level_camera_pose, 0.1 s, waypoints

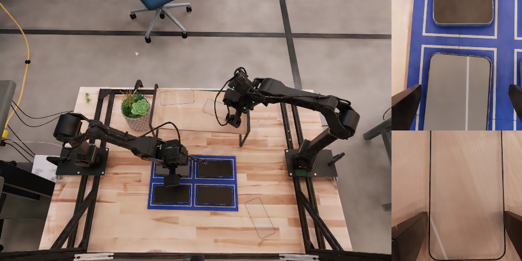R 153 868 483, -38 91 15, 38 0 93, 70. L -60 979 279, 40 91 1, 3 0 -100, 79. Camera 1028, 1 91 42, 100 -1 0
R538717371462591515538500593070 L485745320540591501503500400079

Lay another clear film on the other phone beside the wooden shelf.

R536710338460591508522501598060 L485745320541591501503500400079
